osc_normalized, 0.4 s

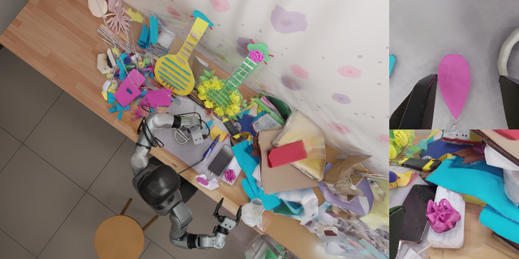R 175 -274 185, 88 40 -26, 40 -91 -6, 82. L 285 99 26, -7 -11 -99, -90 43 2, 43. Camera 219 21 1373, 5 6 -100, 74 -67 0

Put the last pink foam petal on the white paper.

[0.000, 0.000, 0.000, 0.000, 0.000, 0.000, -1.00, 0.002, 0.017, -0.010, 0.021, 0.008, -0.009, -0.04]
